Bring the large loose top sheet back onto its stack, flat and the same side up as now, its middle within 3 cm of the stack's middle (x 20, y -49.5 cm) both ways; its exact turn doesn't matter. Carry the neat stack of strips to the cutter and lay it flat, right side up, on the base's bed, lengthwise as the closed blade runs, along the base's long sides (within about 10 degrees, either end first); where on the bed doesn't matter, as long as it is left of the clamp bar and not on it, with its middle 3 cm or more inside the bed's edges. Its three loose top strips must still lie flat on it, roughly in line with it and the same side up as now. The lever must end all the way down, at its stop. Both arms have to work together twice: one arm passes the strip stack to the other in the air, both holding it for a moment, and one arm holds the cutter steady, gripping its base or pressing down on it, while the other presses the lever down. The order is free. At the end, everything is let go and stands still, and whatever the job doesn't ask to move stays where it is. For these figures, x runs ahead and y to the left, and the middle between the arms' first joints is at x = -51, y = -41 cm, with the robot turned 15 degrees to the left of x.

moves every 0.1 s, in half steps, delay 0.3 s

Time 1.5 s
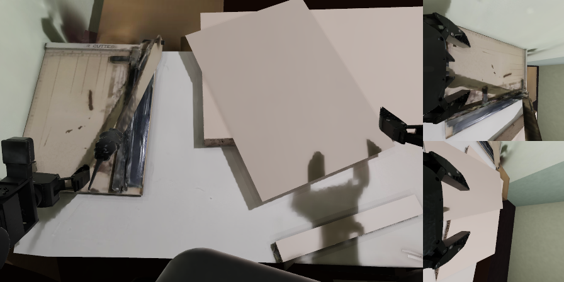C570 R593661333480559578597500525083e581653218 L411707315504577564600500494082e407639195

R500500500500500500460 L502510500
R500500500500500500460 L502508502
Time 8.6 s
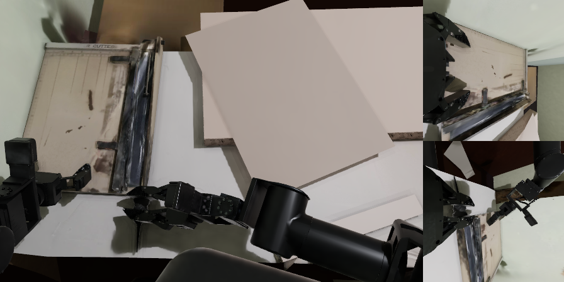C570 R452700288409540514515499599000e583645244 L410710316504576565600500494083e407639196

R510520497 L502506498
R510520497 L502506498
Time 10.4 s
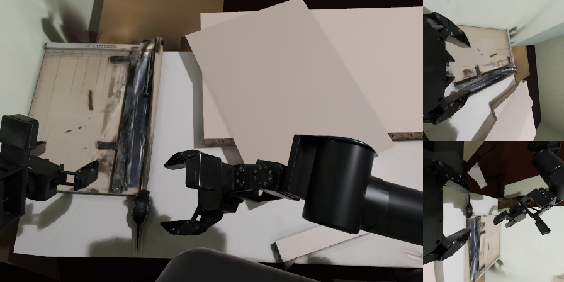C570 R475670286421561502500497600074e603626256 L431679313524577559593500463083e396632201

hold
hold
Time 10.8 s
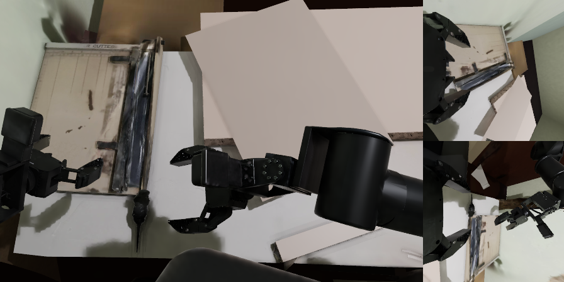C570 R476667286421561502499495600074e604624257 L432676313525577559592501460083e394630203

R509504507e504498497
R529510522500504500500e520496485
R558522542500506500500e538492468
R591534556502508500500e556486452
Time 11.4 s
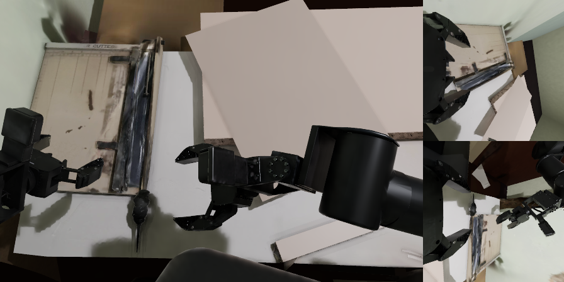C570 R482669290421561503500495600074e609623253 L432676313525577559592501460083e394630203

R686564532508498483500e576454421
R705566506507492477500e569442420
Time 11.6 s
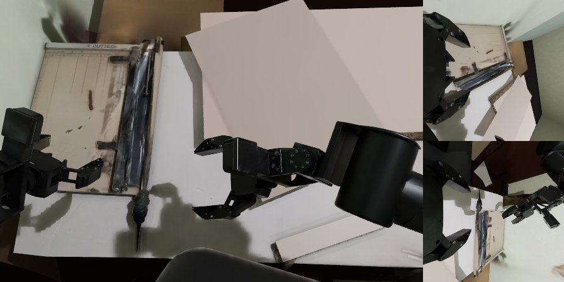C570 R491672294421561505502493600074e613621249 L432676313525577559592501460083e394630203

R720564481504486471500e564432420
R724560454499480466500e552426426
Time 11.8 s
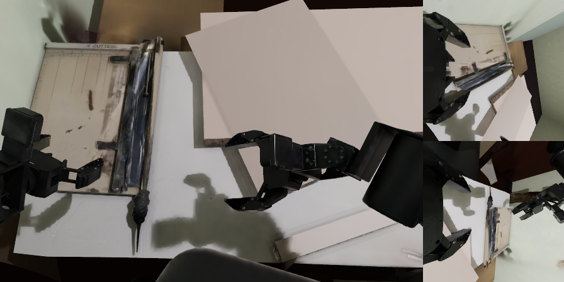C570 R507679299424565507501490600074e621617242 L432676313525577559592501460083e394630203

R717548437497478462500e541422436
R702532427495476462500e533424447
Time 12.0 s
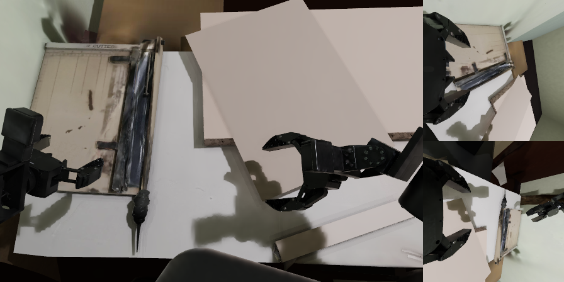C570 R529685298430571506496488599074e628611234 L432676313525577559592501460083e394630203

R672518429491478467500e522434458
R631508443490482475500e512450472
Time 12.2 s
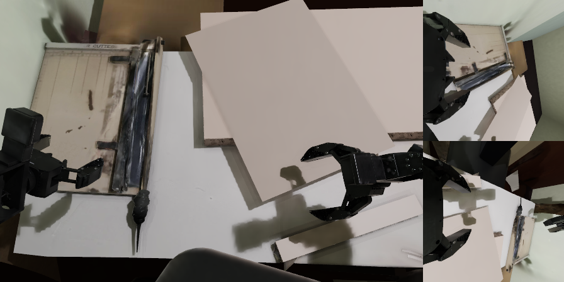C570 R552691293439580500486489598074e633604227 L432676313525577559592501460083e394630203

R578502465494490485500e506470485
R532500485499496494500e503488492
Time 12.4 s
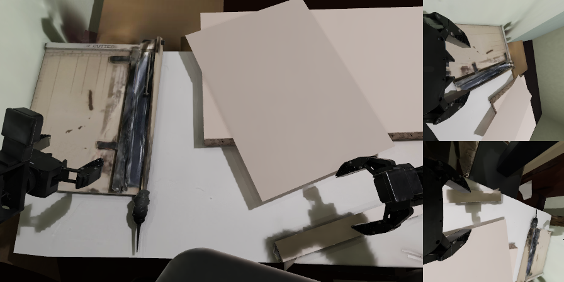C570 R571694285451587493477494597074e636596222 L432676313525577559592501460083e394630203

R505500495
hold
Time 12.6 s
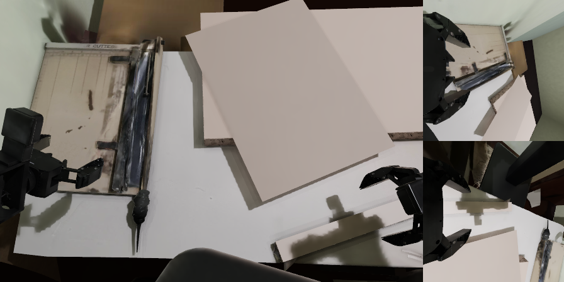C570 R583695280458590488471499596074e637592219 L432676313525577559592501460083e394630203

hold
R499498504
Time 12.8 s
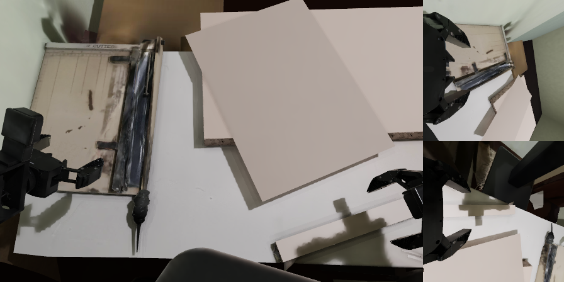C570 R586695278460591487470500595074e637591218 L432676313525577559592501460083e394630203

R498498502
hold
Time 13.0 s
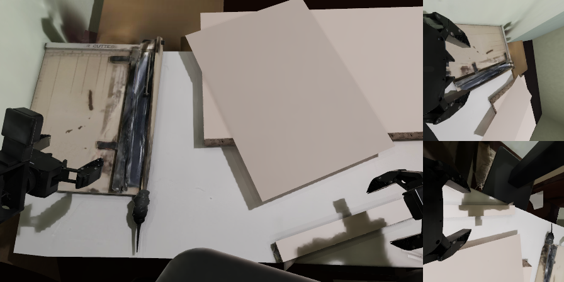C570 R585695278460591488470500595074e637591218 L432676313525577559592501460083e394630203

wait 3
R494516499
R489532495498498500500
R489544491
R495544493
R499538494
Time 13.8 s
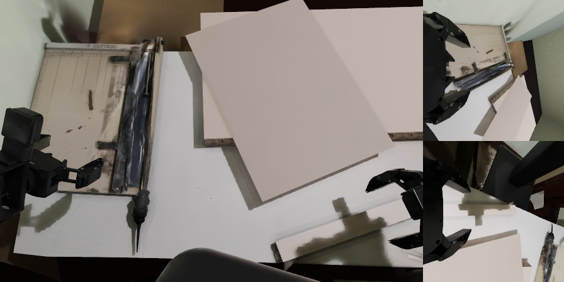C570 R585696279460591488469499595074e637592219 L432676313525577559592501460083e394630203

R499522496
R502518498
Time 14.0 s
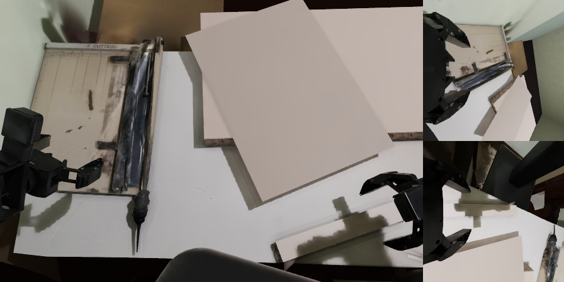C570 R584700278460591487469500595074e636595220 L432676313525577559592501460083e394630203

R500518500
R499520496
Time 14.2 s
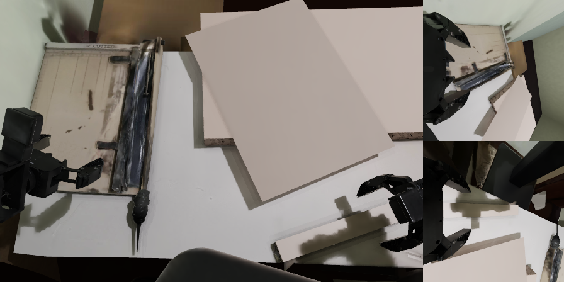C570 R583704278460591487469500595074e636597220 L432676313525577559592501460083e394630203

R499516496
R500516498
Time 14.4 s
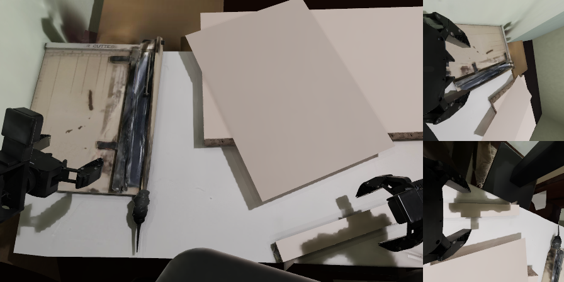C570 R584706278460591487469500595074e636599220 L432676313525577559592501460083e394630203

R500516498
R500516498
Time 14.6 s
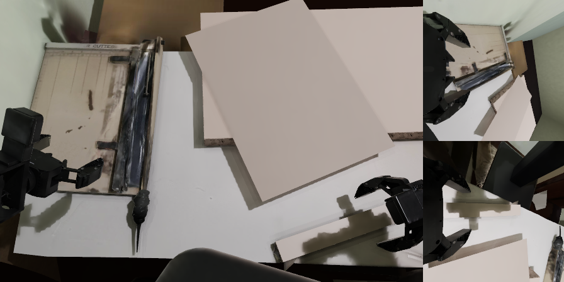C570 R583707278460591487469500595074e635600221 L432676313525577559592501460083e394630203

R502512498
R500506498
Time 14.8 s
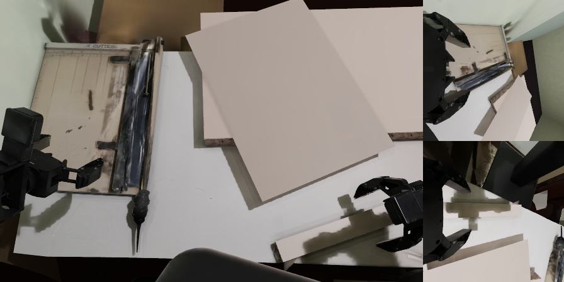C570 R583708278460591487469500595074e635600221 L432676313525577559592501460083e394630203

R500504498
R500502498
